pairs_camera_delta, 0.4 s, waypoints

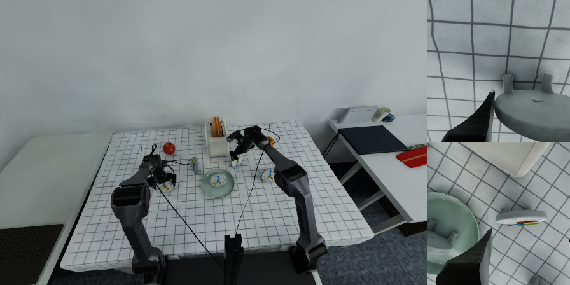R 146 65 968, -13 51 85, 78 -48 40, 99. L -261 231 919, 5 69 72, 99 -14 6, 92. Camera 874, -2 -67 -74

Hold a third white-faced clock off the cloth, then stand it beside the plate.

R: position x=+0 y=+3 z=+0 rotation rx=-0.7 ry=+0.2 rz=-0.3 grip=+1 | L: position x=-5 y=+6 z=+9 rotation rx=-0.4 ry=-0.4 rz=+1.0 grip=-14
